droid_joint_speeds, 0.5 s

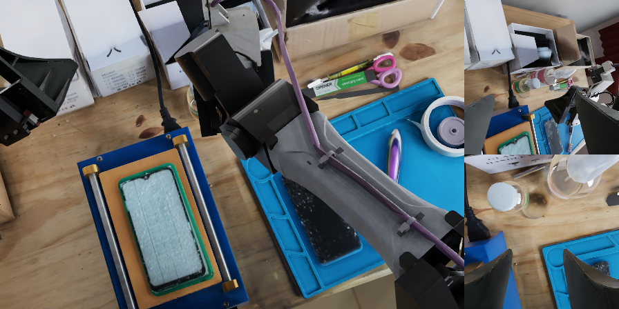R joints 18 97 75 -36 17 26, 391 -139 131, 57 -13 -81, -23 -97 -1, 55. L joints -6 92 82 -14 30 -35, 448 74 295, 73 -59 -35, -23 -69 69, 87. Camera 94 -15 952, 27 -11 -96, -38 -93 0

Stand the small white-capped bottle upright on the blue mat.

[0.02, 0.08, 0.13, -0.05, 0.03, 0.04, 0.38, 0.00, 0.00, 0.00, 0.00, 0.00, 0.00, 0.00]
